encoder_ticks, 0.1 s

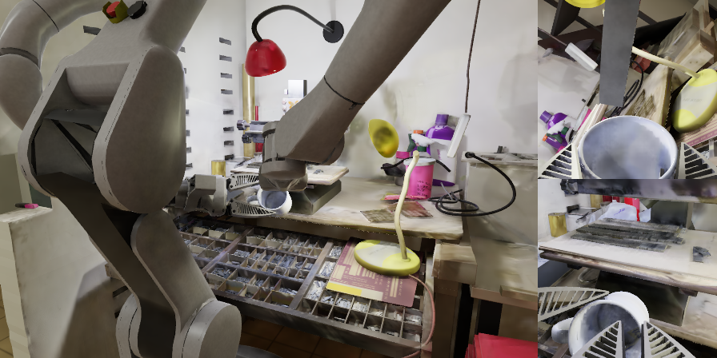R joints -122 -54 -25 -119 3 32 -33, 162 -121 123, 84 37 -38, 40 -92 0, 14. L joints 98 20 18 -94 80 -35 32, 180 -73 84, 63 -77 -9, -46 -27 -84, 83. Camera -619 -460 320, 88 43 -21, 43 -90 -1
660,1431,1767,694,2087,2411,1678,14,3162,2281,2253,977,2953,1646,2408,83

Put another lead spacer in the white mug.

623,1340,1846,666,2158,2451,1687,14,3162,2281,2253,977,2953,1646,2408,43
